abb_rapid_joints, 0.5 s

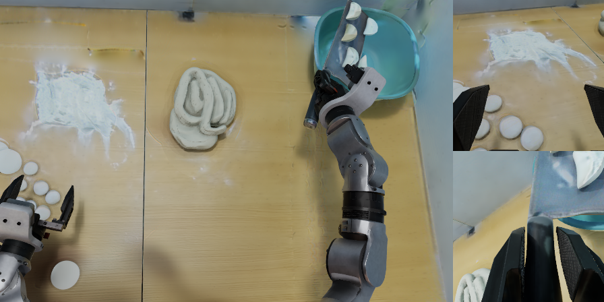R joints -65 -48 24 51 91 31 -16, 480 -274 151, 86 -3 -50, -31 -82 -48, 24. L joints 2 12 27 -24 -5 32 -38, 297 221 79, 92 -22 -32, -23 -97 1, 82. Camera 168 24 839, 24 -15 -96, -4 -99 15
T_ROB_R: MoveAbsJ [-64.9,-47.6,23.5,50.9,91.3,30.6,-15.9], vmax, fine, tool0;
T_ROB_R: g_MoveTo 24.3;
T_ROB_L: MoveAbsJ [2.4,12.4,26.7,-24.4,-4.9,32.4,-38.4], vmax, fine, tool0;
T_ROB_L: g_MoveTo 82.2;

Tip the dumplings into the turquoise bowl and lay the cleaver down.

T_ROB_R: MoveAbsJ [-63.3,-49.8,18.7,52.2,96.6,32.2,-10.0], vmax, fine, tool0;
T_ROB_R: g_MoveTo 0.0;
